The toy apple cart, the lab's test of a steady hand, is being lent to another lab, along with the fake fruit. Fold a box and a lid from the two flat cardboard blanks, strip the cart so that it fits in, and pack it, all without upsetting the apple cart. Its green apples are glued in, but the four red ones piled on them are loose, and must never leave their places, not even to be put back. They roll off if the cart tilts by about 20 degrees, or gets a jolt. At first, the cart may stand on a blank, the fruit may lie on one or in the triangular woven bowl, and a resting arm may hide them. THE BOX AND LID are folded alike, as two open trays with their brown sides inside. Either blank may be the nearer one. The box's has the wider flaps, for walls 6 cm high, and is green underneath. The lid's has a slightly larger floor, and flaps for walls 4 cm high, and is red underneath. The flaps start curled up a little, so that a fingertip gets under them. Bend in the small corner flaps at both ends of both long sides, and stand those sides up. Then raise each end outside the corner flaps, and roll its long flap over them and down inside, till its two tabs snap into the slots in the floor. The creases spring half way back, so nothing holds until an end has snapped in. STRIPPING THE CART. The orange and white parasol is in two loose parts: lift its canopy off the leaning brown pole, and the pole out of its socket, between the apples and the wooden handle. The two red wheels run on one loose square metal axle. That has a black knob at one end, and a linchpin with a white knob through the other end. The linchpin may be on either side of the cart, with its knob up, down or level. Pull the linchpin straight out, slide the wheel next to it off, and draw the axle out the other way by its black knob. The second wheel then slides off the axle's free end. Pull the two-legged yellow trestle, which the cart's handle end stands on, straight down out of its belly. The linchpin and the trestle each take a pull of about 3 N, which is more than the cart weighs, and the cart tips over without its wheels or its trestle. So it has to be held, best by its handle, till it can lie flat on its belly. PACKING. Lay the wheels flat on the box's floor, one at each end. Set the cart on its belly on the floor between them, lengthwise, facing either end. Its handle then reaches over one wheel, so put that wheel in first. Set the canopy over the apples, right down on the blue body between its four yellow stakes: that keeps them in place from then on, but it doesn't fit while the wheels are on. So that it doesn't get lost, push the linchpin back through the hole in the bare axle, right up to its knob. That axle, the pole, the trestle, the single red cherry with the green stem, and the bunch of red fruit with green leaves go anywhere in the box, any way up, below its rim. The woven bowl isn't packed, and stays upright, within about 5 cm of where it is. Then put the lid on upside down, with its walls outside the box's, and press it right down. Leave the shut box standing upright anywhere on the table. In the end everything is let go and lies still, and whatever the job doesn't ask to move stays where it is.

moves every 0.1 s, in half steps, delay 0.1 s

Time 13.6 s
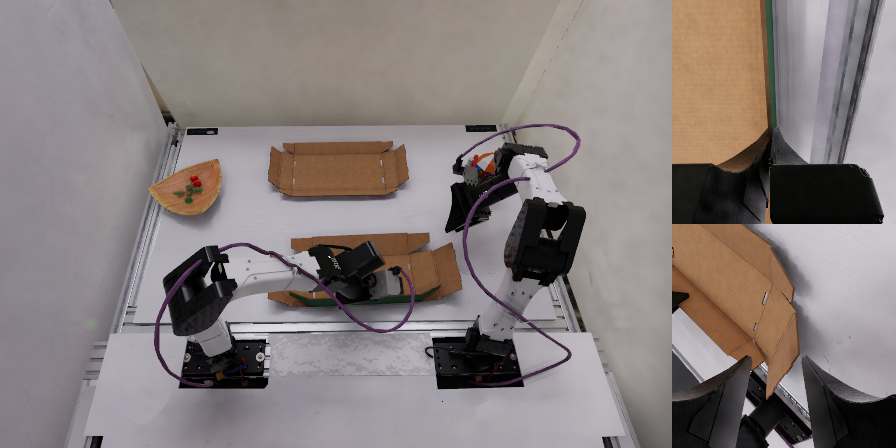C559 R573710371436577500571560536046 L512729329542591504504503400003

L505486489495504494499
L503492488493504496499
L502498487494504498499
L500500486494506498499
L500500486494506498499
L500500486494506498499
L500500486494504498499
L500500486494504498499
L501498488494504498499
L501498488494504498499
L501498488494504498499
L501498488494504498499
L501498488494504498499
L501498488494504498499
L501498491
L502498494
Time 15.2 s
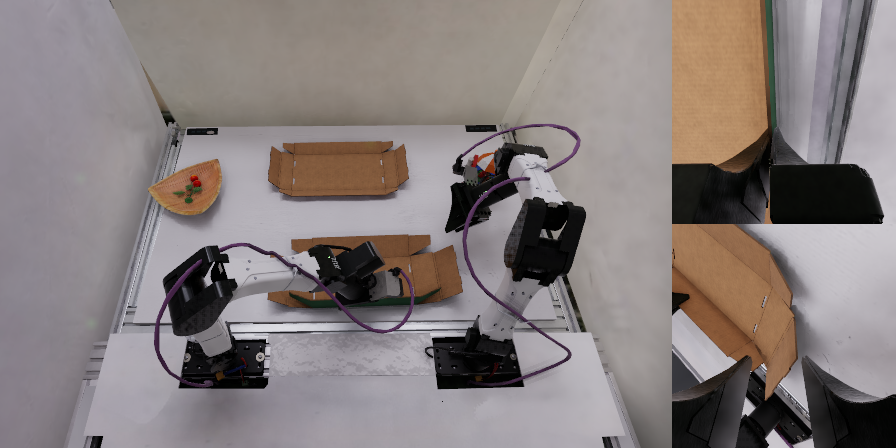C559 R573710371436577500571560536046 L512729328542591502503500400003

L499498497
hold
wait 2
R498528503503500499500
R497556505
R477574506502502504500
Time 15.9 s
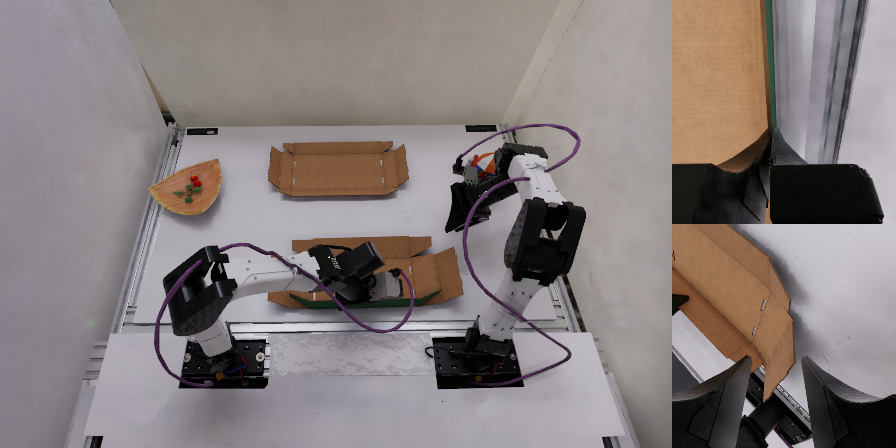C559 R573712373436577502572559537046 L512729327542591501502500400003

R457584500497502508500
R448572501496502509500
R452560503496502507500
R471544504494502505500
R484536499492504504500
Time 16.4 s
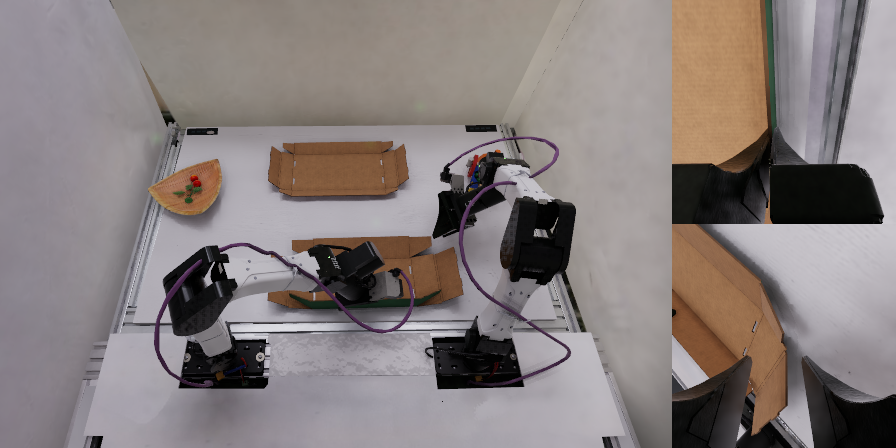C559 R566721374434575503570560540046 L512729327542591501502500400003

R476538493491504503500
R461542490489502502500
R449550487488502504500
R440550488488502504500
R459544489488504504500
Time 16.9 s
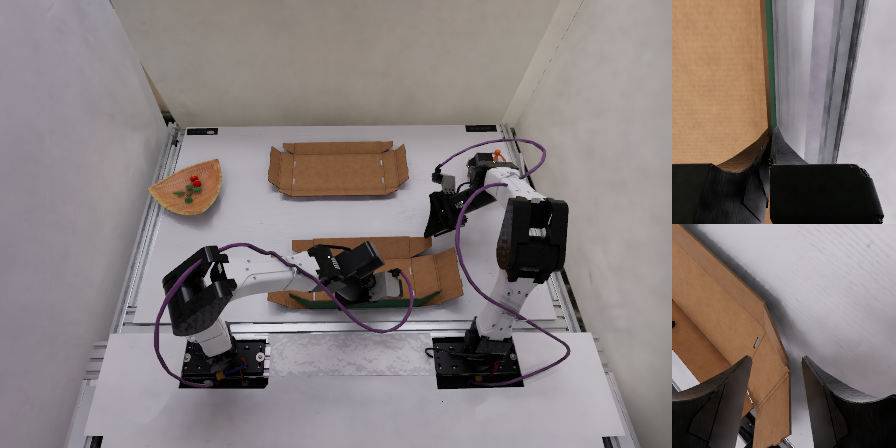C559 R560724374434575502569560540046 L512729327542591500502499400003

R480536491489504502500
R496518492494506498484
R502508489497506493484
R500506486497506493473
R501504481496504492483
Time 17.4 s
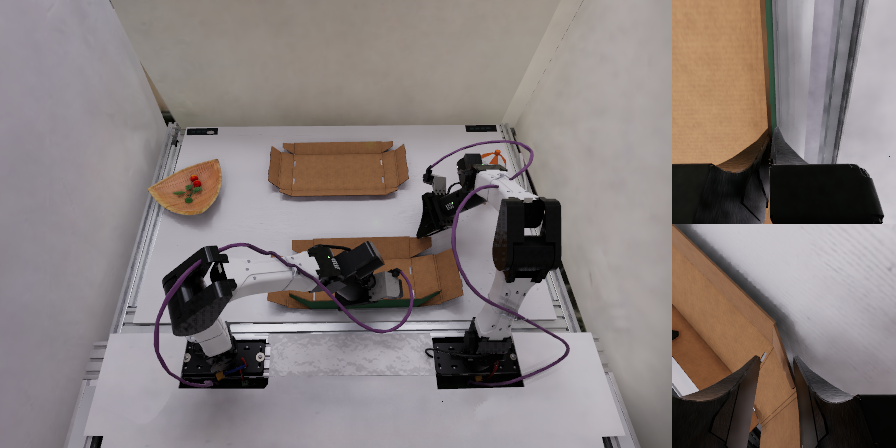C559 R556724375434575504570560540026 L512729327542591500502499400003

R502504479496504492473
R500506478494504491484
R497508476492504490492
R495506475493504493500
R493502471502510487500
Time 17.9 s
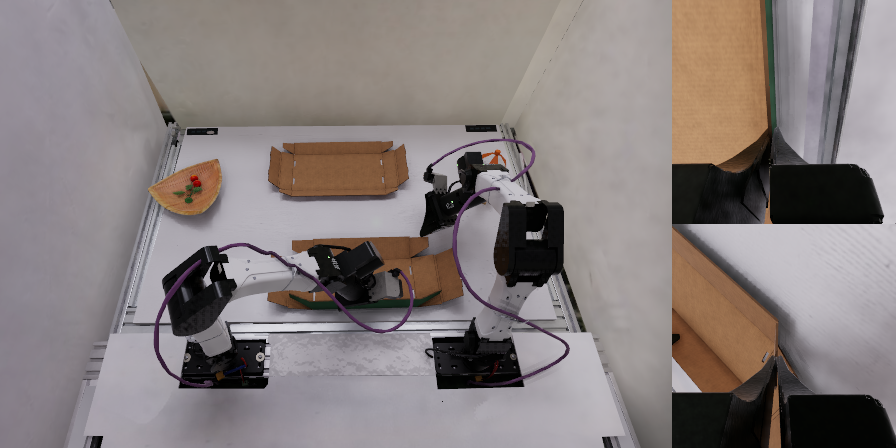C559 R556723375436577506572557539002 L512729327543591500502499400003

R492500466511514481500
R490498464519520476498 L502498504
R491496467522524474498 L503498507
R491504470521526473498 L504498508
R490512472520530475498 L503498509506500499499
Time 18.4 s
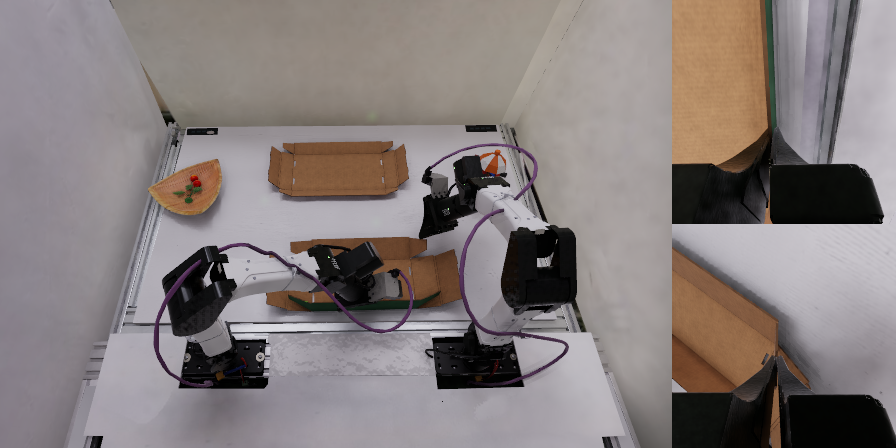C559 R554719371447581524582541541002 L511729326542591498502497400003

R490514472517532478498 L503498509506500499499
R490516472519534479498 L505498511506500499499
R492516473520536482498 L505498511507500500499
R491518474520536485498 L505498511507500500499
R491520474521538487498 L505498511507500500499
